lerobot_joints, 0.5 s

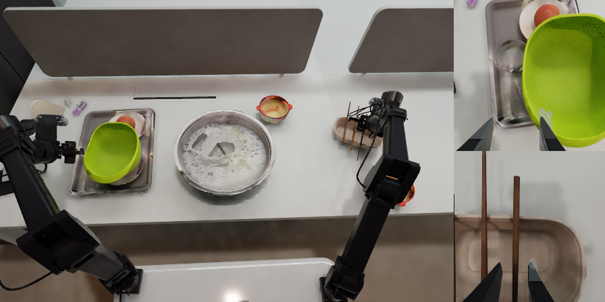R joints -21 139 127 -47 -1 1, 560 -507 79, 47 -17 -87, -34 -94 1, 26. L joints 42 88 88 -62 23 37, 316 499 227, 57 0 -82, 1 -100 0, 43. Camera -97 24 915, 54 1 -84, 4 -100 2
{"right_j1.pos": -20.5, "right_j2.pos": 138.5, "right_j3.pos": 126.9, "right_j4.pos": -46.8, "right_j5.pos": -0.9, "right_j6.pos": 0.6, "right_grip.pos": 30, "left_j1.pos": 42.0, "left_j2.pos": 87.6, "left_j3.pos": 87.7, "left_j4.pos": -61.6, "left_j5.pos": 23.0, "left_j6.pos": 36.7, "left_grip.pos": 49}

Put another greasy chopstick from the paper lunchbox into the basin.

{"right_j1.pos": -20.4, "right_j2.pos": 138.9, "right_j3.pos": 121.1, "right_j4.pos": -40.5, "right_j5.pos": -0.8, "right_j6.pos": 1.8, "right_grip.pos": 15, "left_j1.pos": 42.0, "left_j2.pos": 87.6, "left_j3.pos": 87.7, "left_j4.pos": -61.6, "left_j5.pos": 23.0, "left_j6.pos": 36.7, "left_grip.pos": 50}
